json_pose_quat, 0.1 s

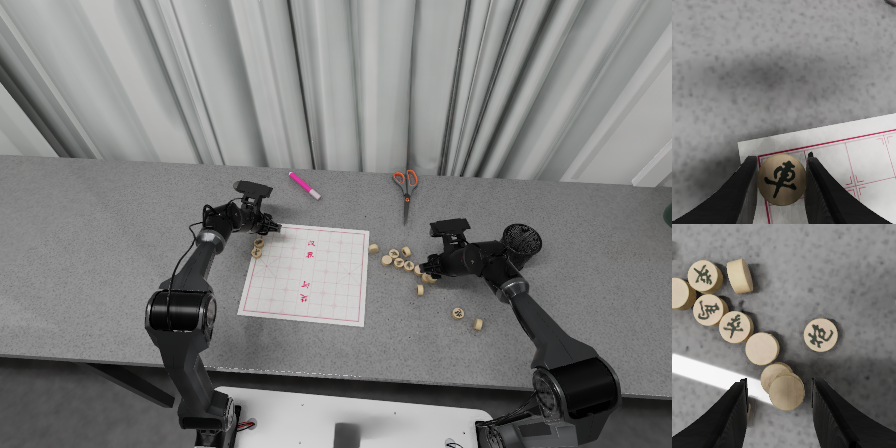R 346 -174 69, 33 23 -92, 30 -95 -13, 36. L 466 268 42, 52 -18 -84, -26 -97 5, 25. Camera -116 43 905, 56 3 -82, 6 -100 0
{"right": {"position": [0.346, -0.174, 0.069], "rotation": [0.092, -0.969, -0.137, -0.183], "gripper": 0.036}, "left": {"position": [0.466, 0.268, 0.042], "rotation": [0.059, 0.951, -0.118, 0.279], "gripper": 0.025}}

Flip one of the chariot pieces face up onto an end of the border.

{"right": {"position": [0.340, -0.176, 0.062], "rotation": [0.091, -0.973, -0.136, -0.162]}, "left": {"position": [0.478, 0.276, 0.053], "rotation": [0.036, 0.944, -0.118, 0.307], "gripper": 0.018}}
